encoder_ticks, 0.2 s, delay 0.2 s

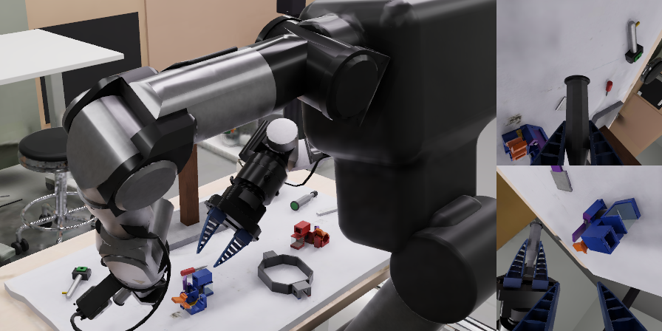R joints -35 -22 48 -79 -86 49 -32, 283 142 102, -8 84 -53, -59 -47 -66, 38. L joints -18 84 -69 -113 134 -16 36, 329 284 85, 61 -33 -72, 79 17 59, 20. Camera -554 884 768, 65 -65 -40, -71 -70 0
1652,1796,2597,1146,1068,2600,1688,38,1843,2998,1266,767,3568,1870,2460,20

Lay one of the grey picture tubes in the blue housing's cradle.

1652,1796,2597,1146,1068,2600,1688,39,1762,3017,1126,701,3576,1754,2662,0
